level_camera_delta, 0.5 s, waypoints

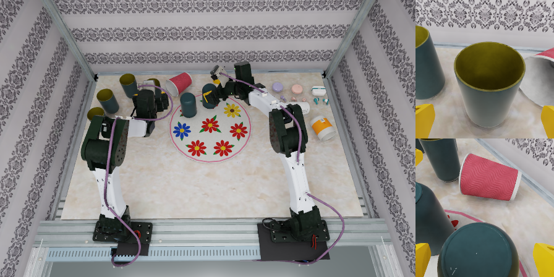R 2 851 733, -80 44 40, 46 4 89, 86. L -251 858 704, -9 37 92, 100 1 9, 87. Camera 955, -1 87 50, 100 1 0

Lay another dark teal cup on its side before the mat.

R502464496504500500501 L501501499499501500499
